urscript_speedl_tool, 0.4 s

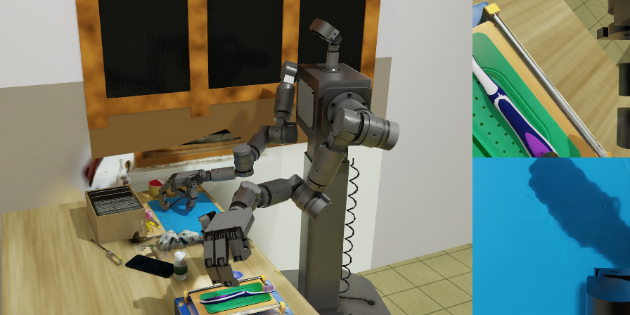R -215 859 1812, -9 94 -32, 80 -12 -59, 68, tips -59 -54 144, -78 -132 143, -54 -150 141, -6 -90 64. L -29 691 1081, 1 99 -11, 18 -11 -98, 36, tips -57 86 126, -61 126 120, -39 153 127, -11 105 33. Camera 889, 0 34 94, 100 0 0

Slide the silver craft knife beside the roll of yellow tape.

speedl(in_tool([0.022, -0.016, -0.012, 0.04, -0.02, 0.15]), a=5) # right
rq_move(112) # right
set_thumb([0.000, 0.000, 0.000]) # right
set_index([0.000, 0.000, 0.000]) # right
set_middle([0.000, 0.000, 0.000]) # right
set_ring([0.000, 0.000, 0.000]) # right
speedl(in_tool([0.000, 0.000, 0.000, 0.00, 0.00, 0.00]), a=5) # left
rq_move(181) # left
set_thumb([0.000, 0.000, 0.000]) # left
set_index([0.000, 0.000, 0.000]) # left
set_middle([0.000, 0.000, 0.000]) # left
set_ring([0.000, 0.000, 0.000]) # left
